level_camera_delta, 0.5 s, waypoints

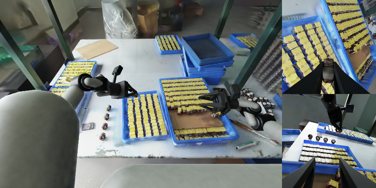R 253 444 395, -100 0 6, 6 -26 96, 35. L -44 468 478, 72 57 40, 70 -60 -39, 15. Base. Camera 643, -1 71 71, 100 1 0

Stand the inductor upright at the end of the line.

R498503498499499500499 L441525530502503528494 B500500500
